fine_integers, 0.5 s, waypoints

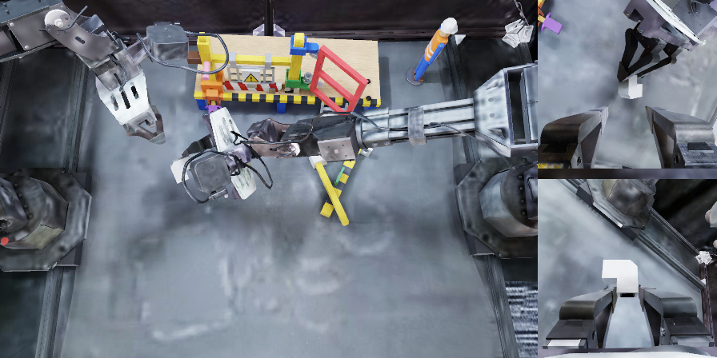R 74 150 132, 7 83 -55, 78 30 55, 21. L 93 189 226, -19 -29 -94, -86 -42 30, 37. Camera -177 20 787, 31 -1 -95, -3 -100 0
7412,15034,13171,-11203,-22213,-12473,2109,9318,18870,22565,23821,-14477,-133,3655

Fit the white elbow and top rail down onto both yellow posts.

10020,9381,17336,-10375,-22227,-16621,0,11200,10105,23828,22153,-12980,423,3784
